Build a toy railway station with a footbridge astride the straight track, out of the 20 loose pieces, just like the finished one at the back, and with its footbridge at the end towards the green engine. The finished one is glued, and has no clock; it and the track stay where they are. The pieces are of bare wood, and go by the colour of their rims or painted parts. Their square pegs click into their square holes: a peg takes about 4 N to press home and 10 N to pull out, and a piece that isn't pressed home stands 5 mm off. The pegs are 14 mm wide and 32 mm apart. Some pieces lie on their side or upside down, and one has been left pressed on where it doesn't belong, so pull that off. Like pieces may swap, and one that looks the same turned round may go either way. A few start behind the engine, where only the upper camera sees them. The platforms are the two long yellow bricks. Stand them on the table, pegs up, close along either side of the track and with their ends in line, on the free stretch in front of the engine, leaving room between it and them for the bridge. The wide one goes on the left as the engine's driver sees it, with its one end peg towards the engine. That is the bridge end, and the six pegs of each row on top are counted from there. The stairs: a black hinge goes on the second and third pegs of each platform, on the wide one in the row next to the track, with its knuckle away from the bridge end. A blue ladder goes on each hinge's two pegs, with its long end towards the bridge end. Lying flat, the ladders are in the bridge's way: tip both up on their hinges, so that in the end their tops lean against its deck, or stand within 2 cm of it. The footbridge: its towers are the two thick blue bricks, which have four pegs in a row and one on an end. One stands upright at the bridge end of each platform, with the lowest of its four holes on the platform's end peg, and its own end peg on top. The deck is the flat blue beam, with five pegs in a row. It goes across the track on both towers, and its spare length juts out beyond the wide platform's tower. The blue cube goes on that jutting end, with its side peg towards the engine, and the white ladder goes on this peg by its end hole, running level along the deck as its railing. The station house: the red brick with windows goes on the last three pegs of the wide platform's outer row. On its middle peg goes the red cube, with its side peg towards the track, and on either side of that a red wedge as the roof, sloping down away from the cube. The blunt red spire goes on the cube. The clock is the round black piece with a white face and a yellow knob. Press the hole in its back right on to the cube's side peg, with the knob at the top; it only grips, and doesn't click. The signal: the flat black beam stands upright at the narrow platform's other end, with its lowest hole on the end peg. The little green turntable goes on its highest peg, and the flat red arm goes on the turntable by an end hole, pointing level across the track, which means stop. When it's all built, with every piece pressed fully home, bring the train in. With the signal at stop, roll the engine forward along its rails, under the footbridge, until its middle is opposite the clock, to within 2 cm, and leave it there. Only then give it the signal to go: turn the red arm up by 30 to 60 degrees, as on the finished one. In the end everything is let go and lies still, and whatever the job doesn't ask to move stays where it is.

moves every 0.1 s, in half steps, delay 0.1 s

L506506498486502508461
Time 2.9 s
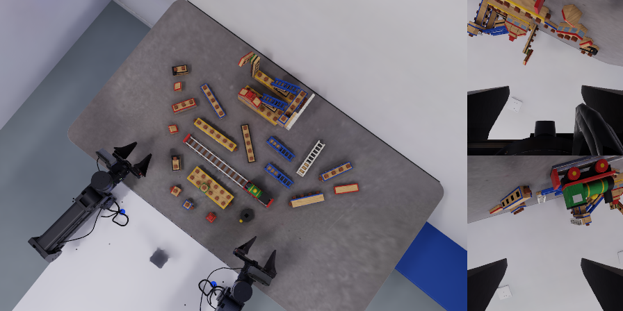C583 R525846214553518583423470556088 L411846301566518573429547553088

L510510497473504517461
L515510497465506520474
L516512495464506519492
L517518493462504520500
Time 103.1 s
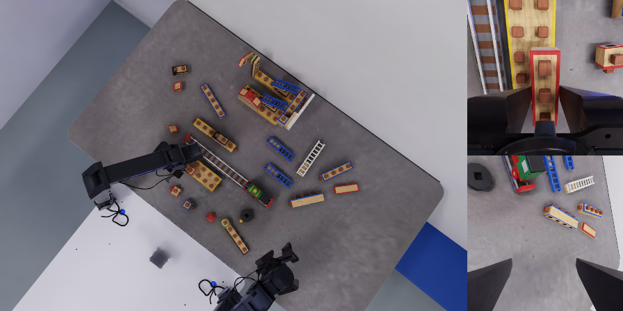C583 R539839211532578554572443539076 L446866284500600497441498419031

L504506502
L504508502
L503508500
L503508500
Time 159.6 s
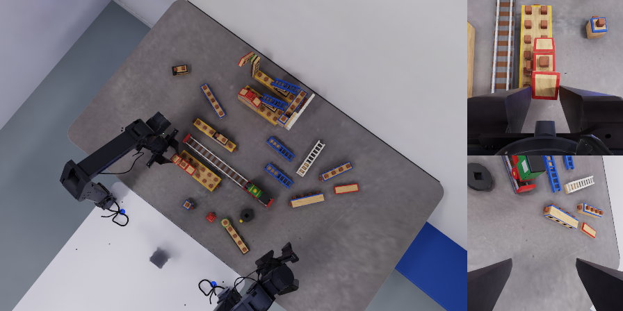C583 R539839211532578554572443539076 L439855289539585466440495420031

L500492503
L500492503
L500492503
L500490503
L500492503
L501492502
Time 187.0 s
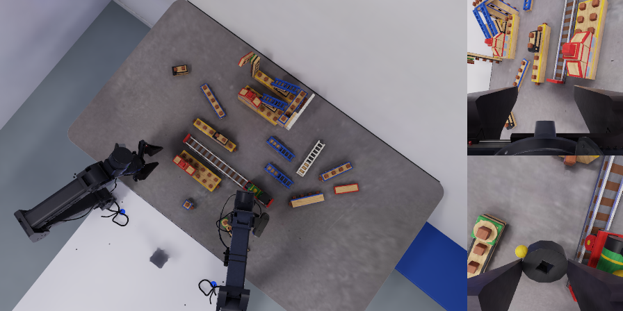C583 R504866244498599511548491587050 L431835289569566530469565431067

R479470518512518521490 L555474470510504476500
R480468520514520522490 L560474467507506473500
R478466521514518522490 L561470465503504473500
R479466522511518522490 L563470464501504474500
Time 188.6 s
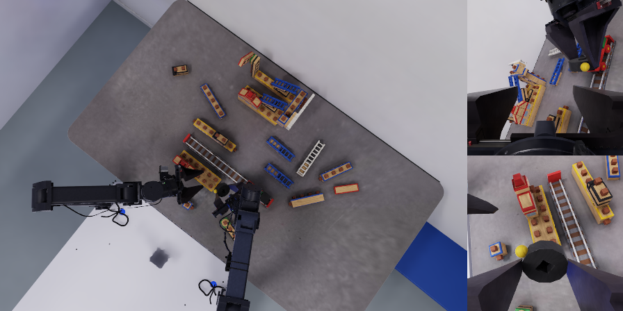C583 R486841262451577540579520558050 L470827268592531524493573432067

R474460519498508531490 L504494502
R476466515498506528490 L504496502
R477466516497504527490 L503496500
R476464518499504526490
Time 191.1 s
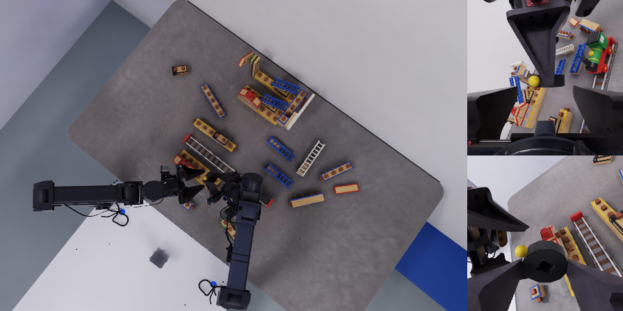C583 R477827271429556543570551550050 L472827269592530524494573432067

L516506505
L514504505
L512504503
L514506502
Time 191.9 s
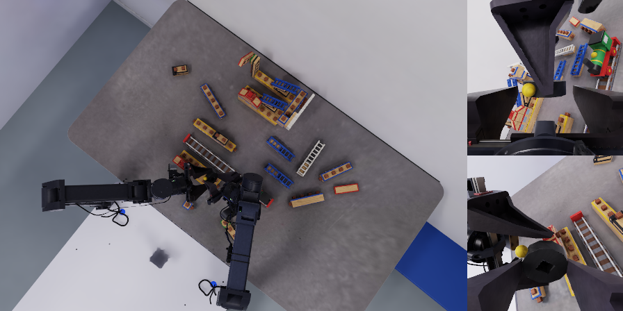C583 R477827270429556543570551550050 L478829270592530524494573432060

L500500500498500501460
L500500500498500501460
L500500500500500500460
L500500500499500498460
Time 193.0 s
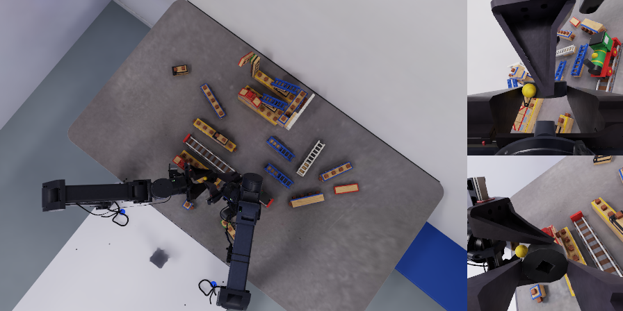C583 R477827270429556543570551550056 L478829270592530524495573432050

L500504500
L498504501
L498504501
L499504498
R503498498
R503496498
R519484486
R537474476
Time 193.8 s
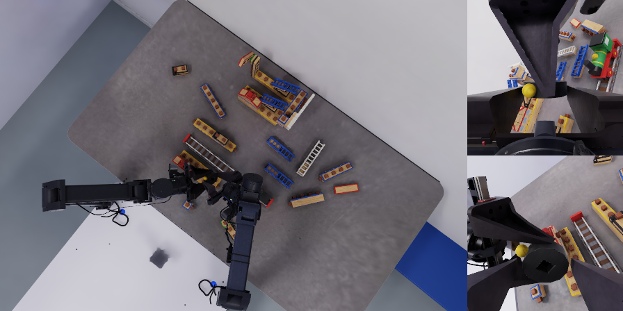C583 R477827270429556543570551550064 L478829270592529524495573431050

R552478460504502492500
R555492450508502484500
R550504449509502481500
R552516450510504476500 L498502501509504509490
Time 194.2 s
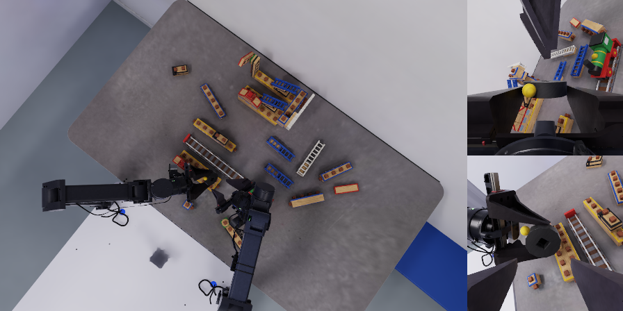C583 R486823263432557546573546551064 L478829270592530524495573432050

R554522448512504472500 L498502501516510515490
R552520452512504472500 L500498500519514516490
R533512474506502481500 L501496502523518518490
R514506492503500490500 L500498500525520521490
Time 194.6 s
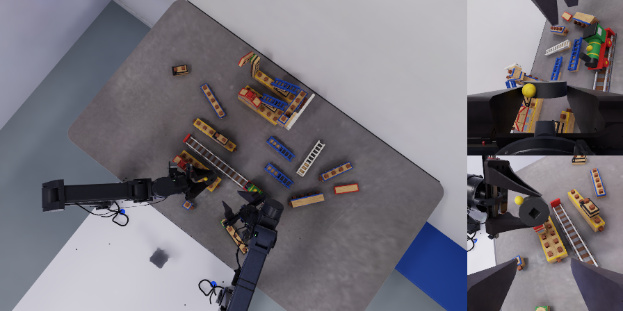C583 R495825254442563552580531552064 L477830270591536522484578439050

R504506499 L498498501528522524490
R504504499 L498502501528524524490
R504502499 L495508506529524526490
R504504499 L493512507527524527490
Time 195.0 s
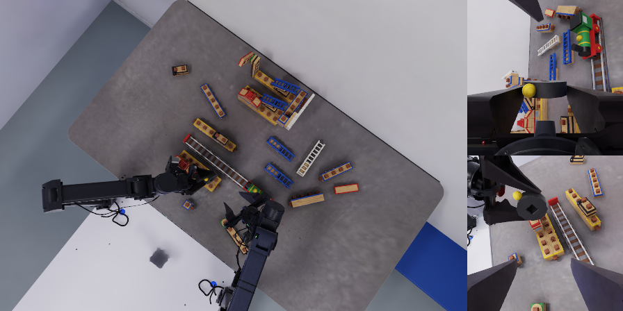C583 R496825253443563552580529553064 L476830271587546517465583456050

R503504500 L491514511526524528490
L489516515523526528490
R489516508499496496517 L485522521521526529490
R477532516498492494517 L482524523521526529490
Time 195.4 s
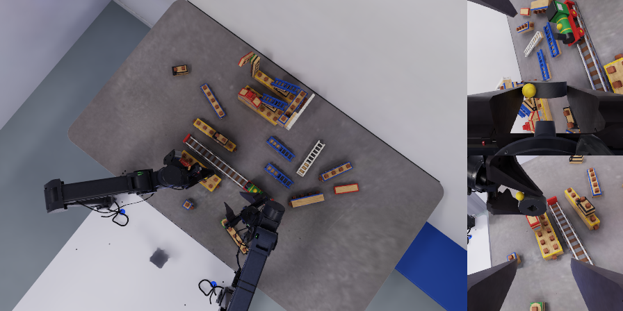C583 R496826254444564552580528552067 L474833275580558512446580475050

R466548527499486491510 L480524524518526529490
R462554533502484489500 L480524524514524527490
R467546529502486489500 L484518519511518522490
R468544531503488490500 L486518518509518519490
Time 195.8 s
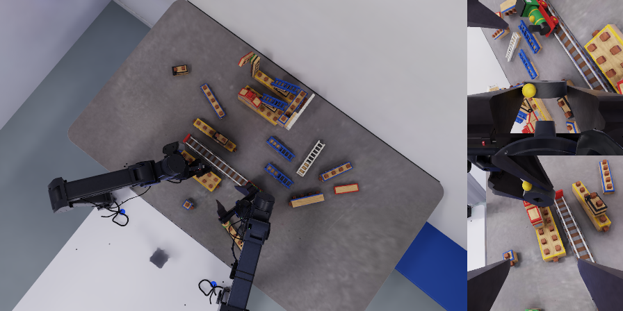C583 R490835258443568546577525559080 L470837280570571508430571492050

R465550533503488488500 L485518521507520520490
R461554535503486488500 L483520525507520520490
R461554535503486488500 L482522526505520521490
R461554535506486488500 L482522526502520520490
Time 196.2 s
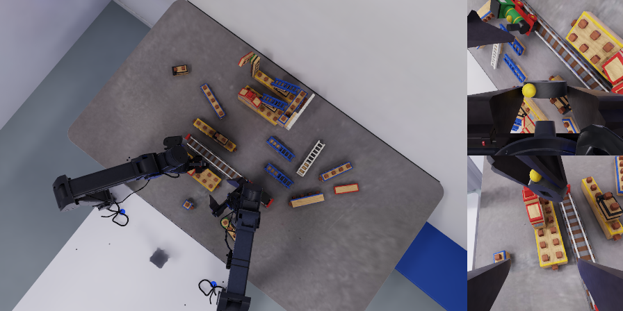C583 R483844264444571542573519566080 L467841284562579503421561503050

R461554535506486488500 L483522525502520520490
R461554535506488488500 L481522521500522520490
R460556537506488488500 L480522524497524520490
R460552537508488487500 L479524525496522518490
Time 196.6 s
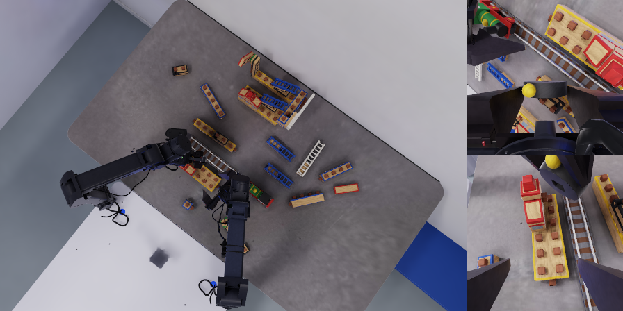C583 R475855270445574538568513572080 L464845289551586497415551514050

R461554535506490488500 L479524522493524517490
R464554539509490489500 L481524521490526517490
R469548535509492491500 L483522517491524514490
R482526523506496495500 L483526515488528514490
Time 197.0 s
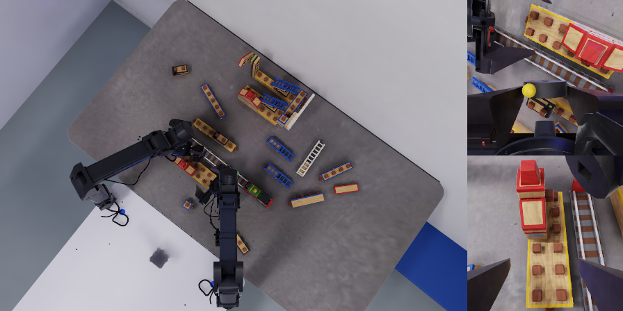C583 R468866275448577537563507577080 L460849295539591487412542524050

R495504514 L483528515483532515490
R501494509 L483530515478536514490
R499496506 L483530507477538512490
R501498504 L487528499473538507490
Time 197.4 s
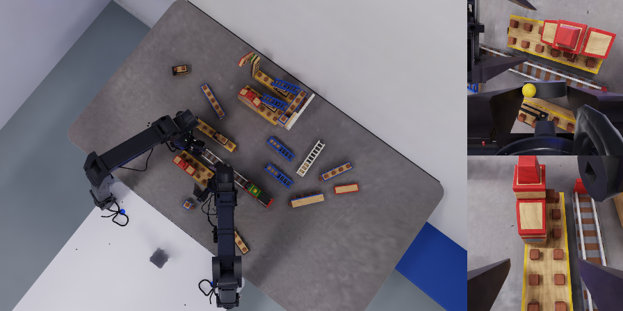C583 R466869277448577537563505578080 L458855299527592472415537537050

R501498504 L491526494472536506490
R501498504 L491526491470534500490
L493524490472530498490
L494514492477522499490
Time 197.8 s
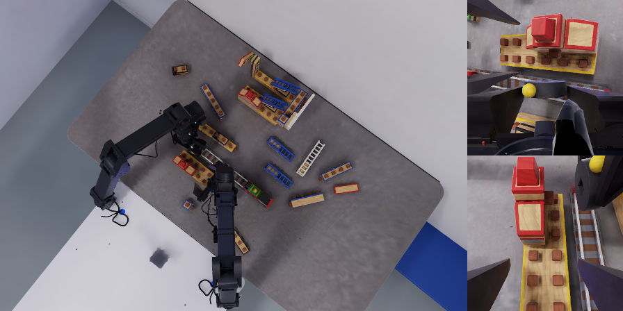C583 R467868277448577538563504578080 L458861300517587453424541549050

L495510489484512499490
L492506486489504498490
L493510487492502499490
L495510489492502499490
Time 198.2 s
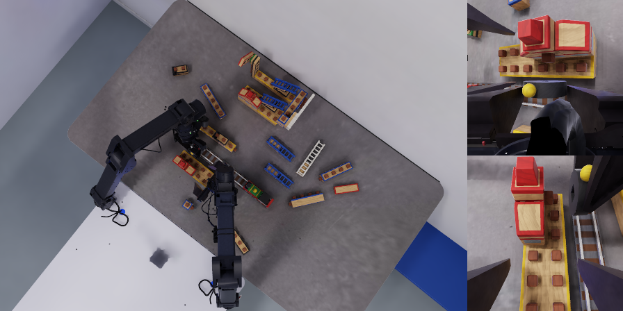C583 R467868277448577538563504578080 L457864298512583446428545553050

L496508491493502497490
L496508491492500499490
L498504494494498499490
hold
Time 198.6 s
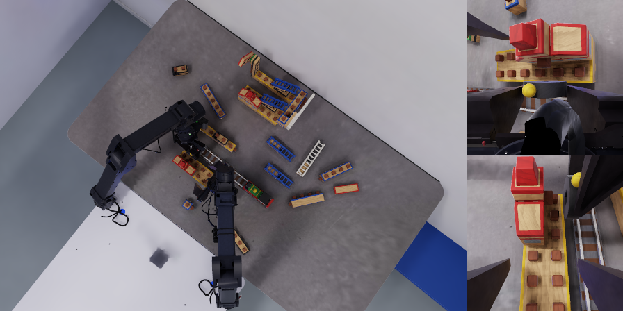C583 R467868277448577538563504578080 L456866297512582444429547553050

hold
L500496497
L499496496
L499498496
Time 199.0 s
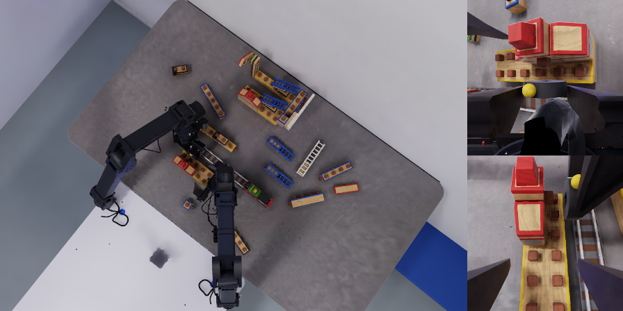C583 R467868277448577538563504578080 L456866297512582444429547553050

L499498498
hold
hold
hold
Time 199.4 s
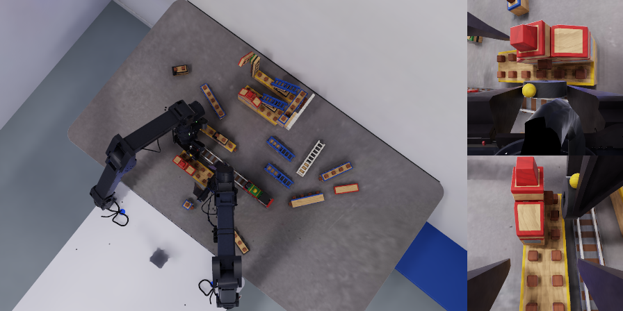C583 R467868277448577538563504578080 L456866297513581442429548552050

hold
R492516506
R485528511
R483532510
R484524509
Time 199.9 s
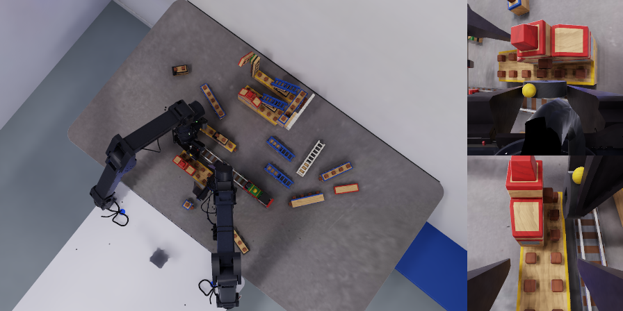C583 R465871279448577538562503578080 L456865297513581443429548552050

R490516507502502499500
R491516504
R492514503
R493520500
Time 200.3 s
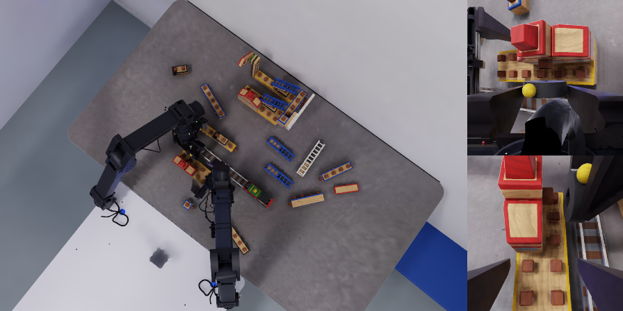C583 R464874280449577539562501578080 L456865297513581443429548552050

R493520500
R490518500
R492516499
R495510496498500501460
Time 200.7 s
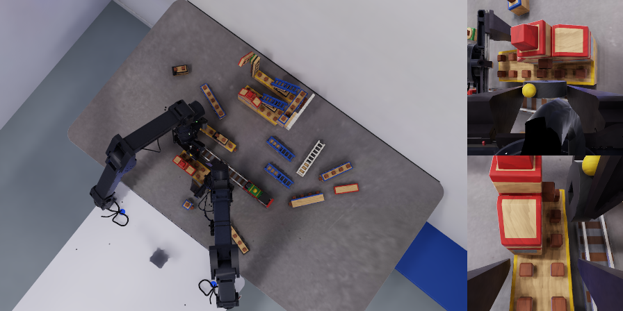C583 R463877281449577539562501578080 L456865297513581443429548552050

R498506497497500502460
R498504497497500500460
R500504497497502500460
R500504497497502500460
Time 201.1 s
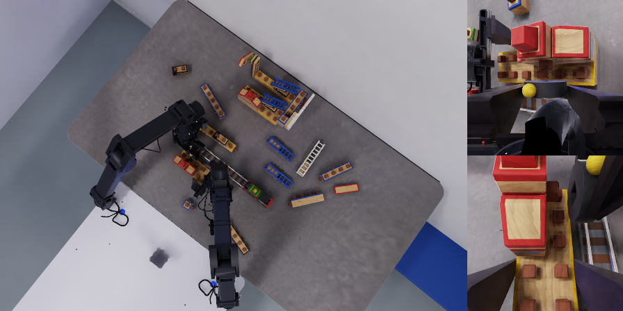C583 R462878281448576539562502578064 L456865297513581443429548552050

R500504497497502500460
R500504497
R500504497
R500504497
R500504497
R500504497
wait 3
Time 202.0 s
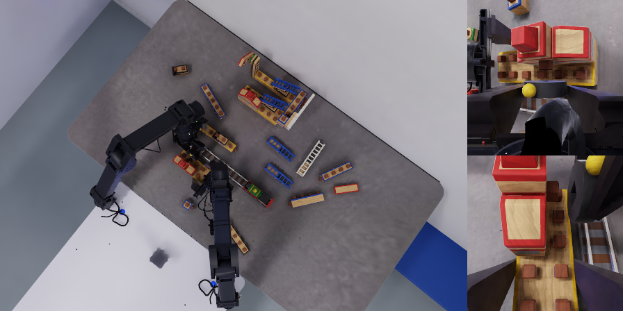C583 R462877281449577539562502578064 L456865297513581443429548552050

R502506496 L495500496
R503510493496500498490 L490498493
R503510493 L489498491
R501508494 L494494495
R501508494 L496496495
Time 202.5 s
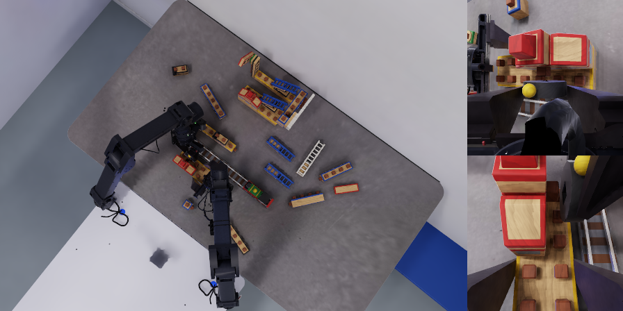C583 R462878281449577539562502578064 L454866296512580442428548551050

R501508494 L496496495
R501508494 L496496495
R501508494 L496496495
R501508494 L495496494500502500490
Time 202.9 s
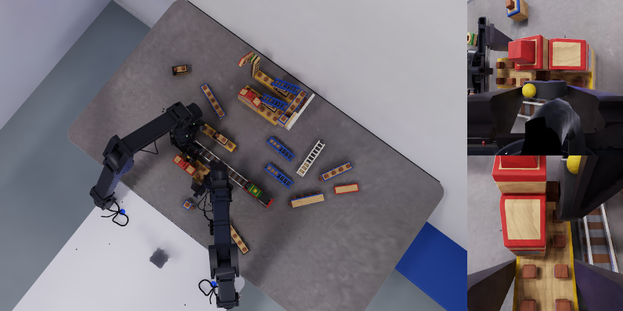C583 R462878281449577539563502578064 L453866295512580442428548551050

R501508494 L495496489
R502506496 L495496489
R502506496 L494496492
R502506496 L494496492
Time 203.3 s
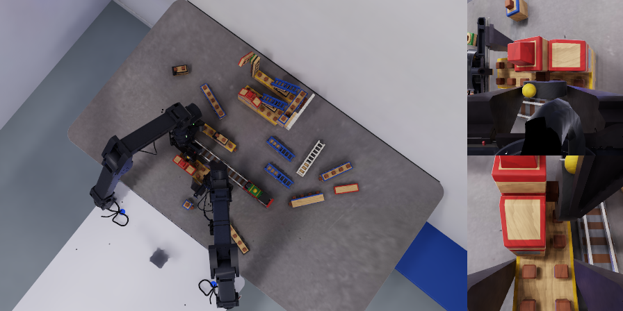C583 R462878281449577539563502578064 L453866295513581443429548551050

R502506496 L494496492
R502506496 L493496490
R502506496 L493496490
R502506496 L494496492
R502506496 L494496492
R502506496 L494496492
